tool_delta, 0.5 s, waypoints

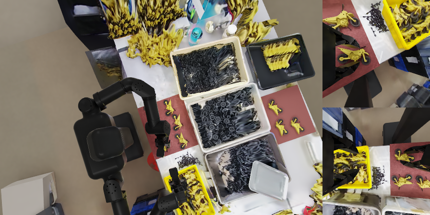R 107 1364 -357, 0 100 0, 95 0 32, 57. L 15 1484 -148, 4 92 -40, -99 9 10, 50. Camera 1511, 0 100 9, 100 0 0

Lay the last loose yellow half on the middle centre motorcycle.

R500500500500500500501 L500500506499501499488
